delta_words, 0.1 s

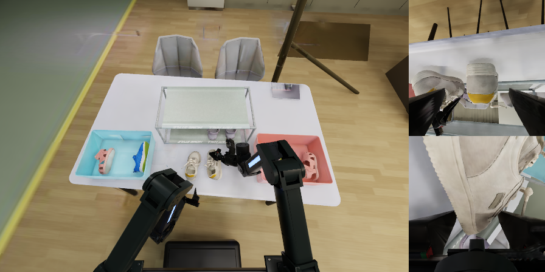R 52 819 296, -73 56 40, -61 -79 -1, 60. L -85 800 133, 26 61 75, -95 1 32, 83. Camera 859, 0 89 45, 100 0 0

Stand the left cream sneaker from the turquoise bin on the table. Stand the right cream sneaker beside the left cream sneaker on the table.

R right 7 up 8 near 2 ccw 1 tipleft 3 open 23 L tipaway 0 open 1
